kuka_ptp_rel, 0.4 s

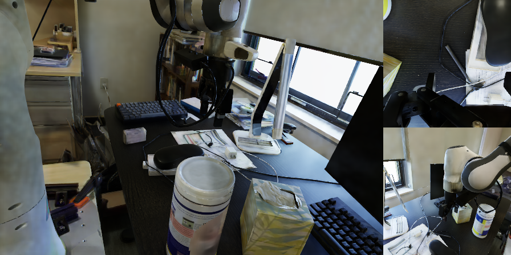R joints -1 -2 25 -141 -2 138 32, 431 181 203, -1 -5 -100, 9 99 -5, 88. Camera 91 -337 467, 44 79 -43, 89 -43 13

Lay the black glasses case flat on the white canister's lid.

PTP_REL {A1 4.27, A2 8.95, A3 2.36, A4 0.67, A5 -7.01, A6 7.55, A7 4.53}
GRIP(88.0)
